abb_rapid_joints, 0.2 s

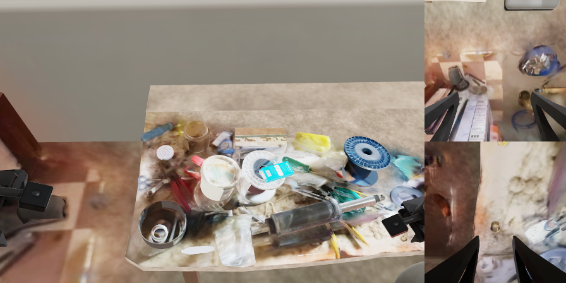R joints -33 69 -52 -72 -24 -21 -50, 366 -474 48, 0 -1 -100, 97 26 -1, 41. L joints -67 106 -71 -118 0 1 -67, 287 425 298, 0 2 -100, -100 0 0, 89. Camera 23 30 854, 63 2 -78, 0 -100 -2
T_ROB_R: MoveAbsJ [-33.4,69.4,-52.2,-71.6,-23.6,-20.8,-49.7], vmax, fine, tool0;
T_ROB_R: g_MoveTo 40.6;
T_ROB_L: MoveAbsJ [-67.0,106.2,-70.8,-117.7,0.4,1.0,-67.5], vmax, fine, tool0;
T_ROB_L: g_MoveTo 89.1;

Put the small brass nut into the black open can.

T_ROB_R: MoveAbsJ [-33.2,69.5,-52.5,-71.9,-23.6,-20.4,-49.2], vmax, fine, tool0;
T_ROB_R: g_MoveTo 39.8;
T_ROB_L: MoveAbsJ [-67.0,106.4,-71.0,-117.8,1.3,0.8,-67.3], vmax, fine, tool0;
